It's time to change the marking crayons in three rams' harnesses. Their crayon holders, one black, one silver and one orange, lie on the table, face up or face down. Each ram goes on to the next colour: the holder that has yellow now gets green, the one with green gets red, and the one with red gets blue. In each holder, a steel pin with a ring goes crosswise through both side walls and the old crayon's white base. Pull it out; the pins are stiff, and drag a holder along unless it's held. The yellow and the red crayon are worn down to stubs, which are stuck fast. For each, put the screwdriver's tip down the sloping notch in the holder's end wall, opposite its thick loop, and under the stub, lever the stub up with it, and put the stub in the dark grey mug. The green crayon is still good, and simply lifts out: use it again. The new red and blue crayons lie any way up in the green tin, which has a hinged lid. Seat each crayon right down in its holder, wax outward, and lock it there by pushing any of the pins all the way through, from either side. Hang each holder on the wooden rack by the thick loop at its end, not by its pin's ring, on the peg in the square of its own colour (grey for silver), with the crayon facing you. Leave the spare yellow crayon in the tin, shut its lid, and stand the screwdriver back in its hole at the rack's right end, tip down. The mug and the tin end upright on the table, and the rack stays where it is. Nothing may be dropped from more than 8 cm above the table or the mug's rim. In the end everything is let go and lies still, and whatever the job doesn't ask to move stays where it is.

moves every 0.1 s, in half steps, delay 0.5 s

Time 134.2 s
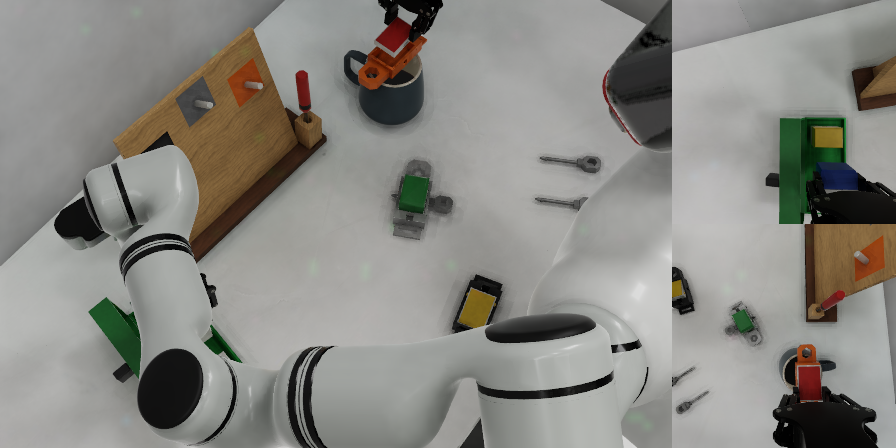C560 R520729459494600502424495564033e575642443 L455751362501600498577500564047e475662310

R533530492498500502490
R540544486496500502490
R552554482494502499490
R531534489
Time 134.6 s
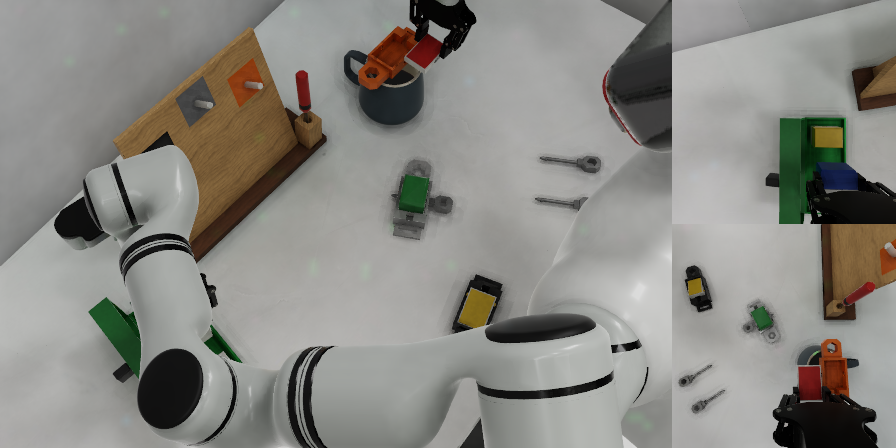C560 R531735454493600496423497564033e588646448 L455751362501600498577500564047e475662310

R527540489496500502490e527532491
R530554487494500503490e530540485
R540568482492502501490
R521540490
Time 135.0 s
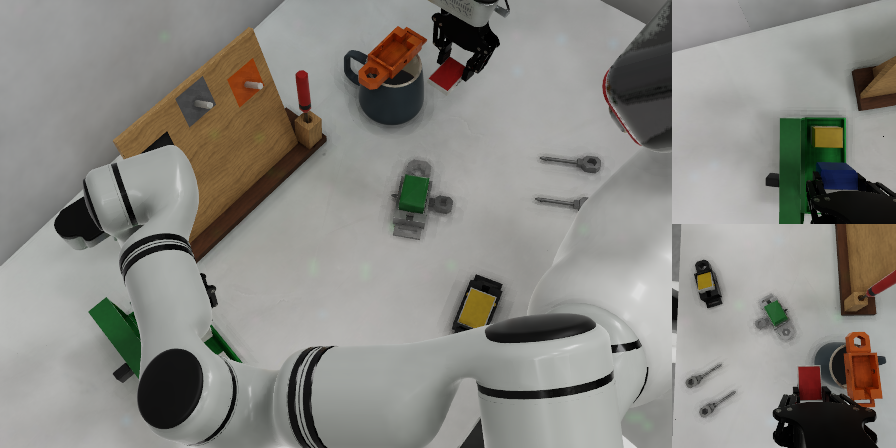C560 R539743451492599493424498565033e596651449 L455751362501600498577500564047e475662310

R515544496
R510560497496500502490
R515556494
R507536495
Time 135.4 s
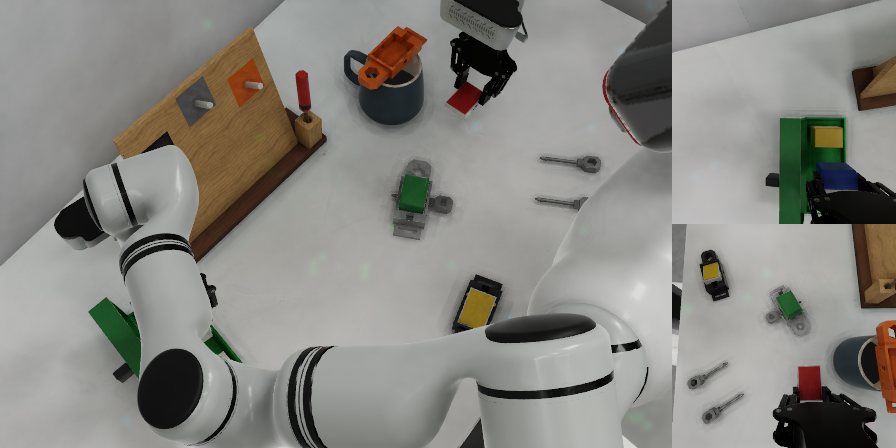C560 R544753448490599489424499565033e602657447 L455751362501600498577500564047e475662310

R500516498500500500514
R502506500500500498514
R502502500502498498511
hold
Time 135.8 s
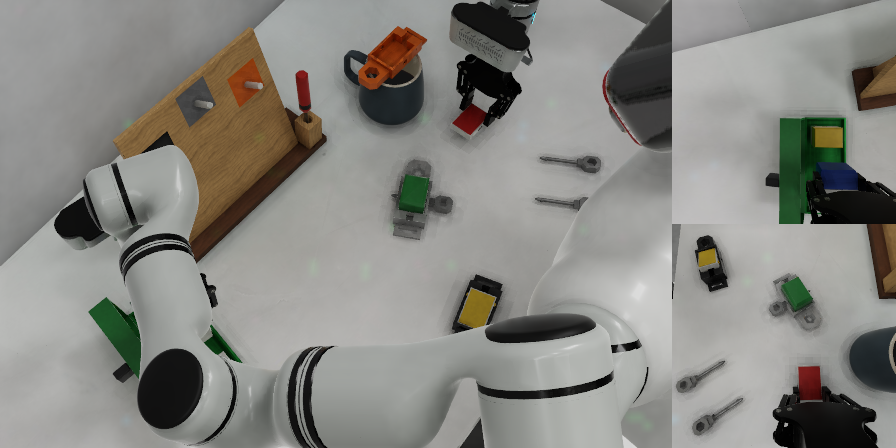C560 R547762447489599487424500565033e603662444 L455751362501600498577500564047e475662310

R504502500
R504502502
hold
hold
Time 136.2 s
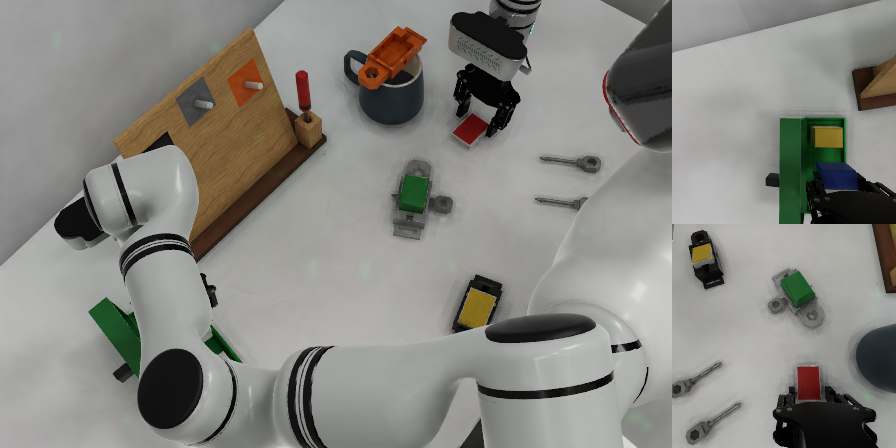C560 R546764447489599487424500565046e602663443 L455751362501600498577500564047e475662310

R502500500
R504474502
R505448507
R501424512504500500508
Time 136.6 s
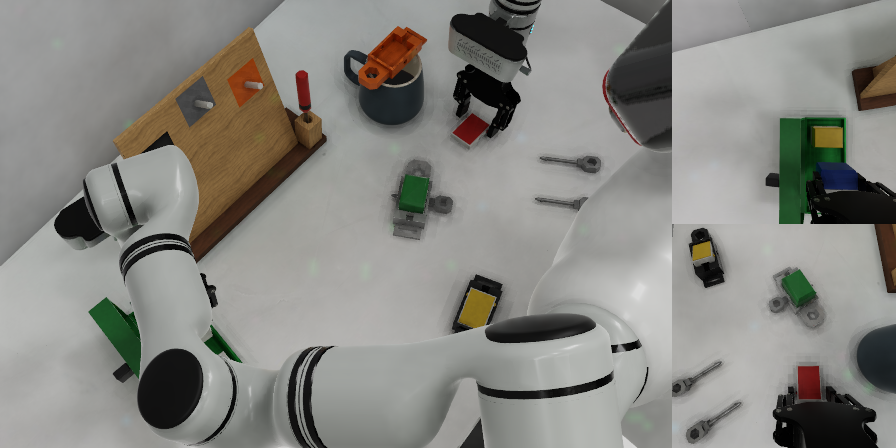C560 R547764447490599487424500565046e602662444 L455751362501600498577500564047e475662310

R497414512508500499508
R478412518510498499505
R461414524512498499500e470466513
R444438528510500499500e451478505
R440464529510498499500
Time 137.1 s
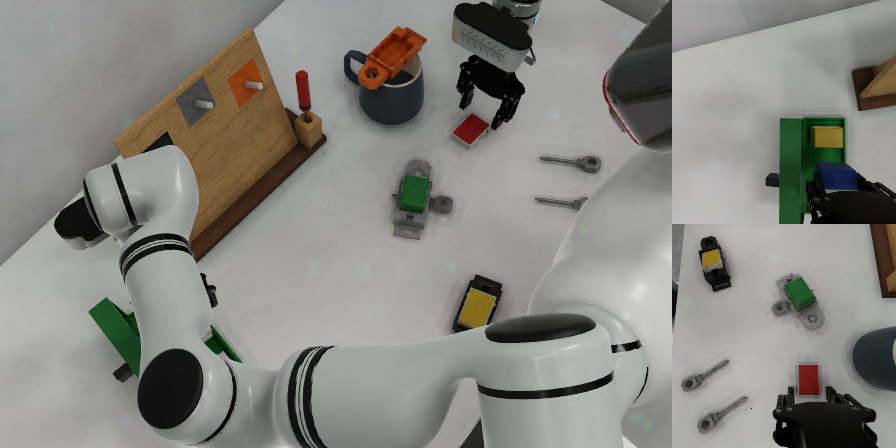C560 R547756447490599488424500565049e603659446 L455751362501600498577500564047e475662310

R447476524508500499500
R447488522506500499500
R449498522506498499500
R454500517506498501500
